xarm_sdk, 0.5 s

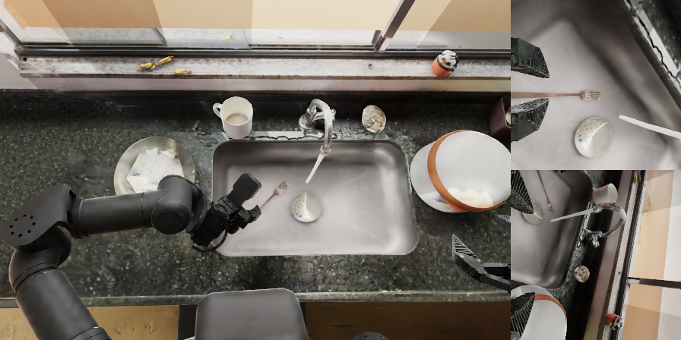R 264 -437 412, 74 32 -59, 39 -92 -1, 95. L 370 -21 112, 37 -38 -85, -70 -71 1, 29. Camera 151 4 1118, 30 -4 -95, -2 -100 3
right.set_servo_cartesian([264.0, -436.7, 412.2, -179.1, -54.0, 21.9])
right.set_gripper_position(850)
left.set_servo_cartesian([369.5, -20.9, 111.7, 179.1, -32.2, -44.3])
left.set_gripper_position(260)

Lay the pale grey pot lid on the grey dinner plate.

left.set_servo_cartesian([370.3, 60.1, 206.1, 180.3, -33.2, -44.6])
left.set_gripper_position(718)
